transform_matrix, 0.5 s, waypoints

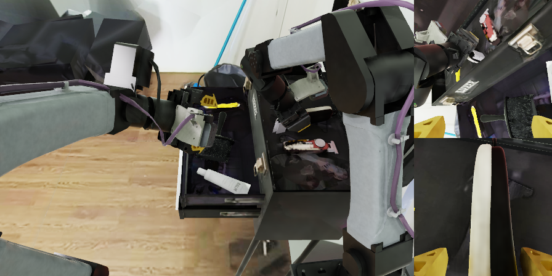R 399 -245 29, 10 -64 -77, -99 -14 -1, 56. L 286 8 150, 20 -83 -52, -63 30 -71, 65. Camera -79 45 563, 62 -6 -78, -10 -100 0
right matrix: 0.100 -0.990 0.102 0.399 -0.759 -0.142 -0.636 -0.245 0.644 -0.014 -0.765 0.029; gripper: 0.056
left matrix: -0.748 -0.634 0.197 0.286 -0.472 0.299 -0.829 0.008 0.467 -0.713 -0.523 0.150; gripper: 0.065

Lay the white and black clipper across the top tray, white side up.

right matrix: 0.117 -0.990 0.082 0.394 -0.758 -0.142 -0.636 -0.248 0.641 0.012 -0.767 0.024; gripper: 0.044
left gripper: 0.066
